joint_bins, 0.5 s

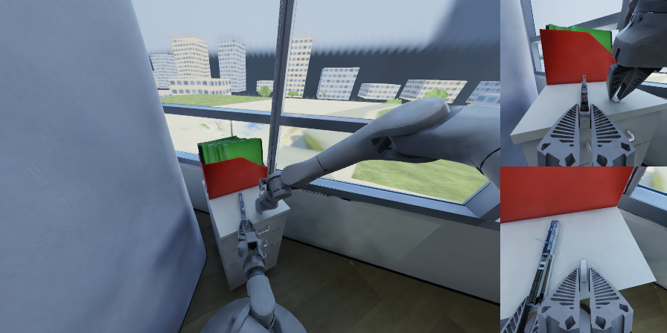R joints 51 -23 -137 -102 143 -1 -38, 578 -36 20, 44 12 -89, 25 -97 -1, 22. L joints 74 -6 33 -87 10 -11 43, 497 45 14, 96 18 -20, 18 -98 0, 26. Base. Camera 50 25 637, 84 0 -54, 0 -100 1

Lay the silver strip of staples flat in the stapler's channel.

127 128 128 127 127 128 128 48 128 128 128 128 128 128 128 33 128 128 128
